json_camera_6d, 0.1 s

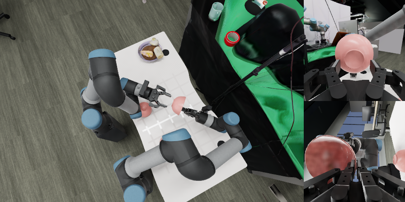R 186 49 1084, -91 -40 -6, -14 17 98, 4. L 88 -2 1040, 92 37 -11, -38 89 -25, 58. Camera 1267, -1 -28 -96
{"right": {"position": [0.186, 0.049, 1.084], "rotation": [0.384, -0.898, 0.214, -0.138, 0.174, 0.975], "gripper": 0.004}, "left": {"position": [0.088, -0.002, 1.040], "rotation": [-0.007, -0.278, -0.961, -0.382, 0.888, -0.254], "gripper": 0.058}}

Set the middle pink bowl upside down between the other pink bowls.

{"right": {"position": [0.185, 0.048, 1.085], "rotation": [0.384, -0.898, 0.215, -0.137, 0.175, 0.975], "gripper": 0.000}, "left": {"position": [0.097, 0.000, 1.038], "rotation": [-0.003, -0.276, -0.961, -0.374, 0.892, -0.255], "gripper": 0.058}}
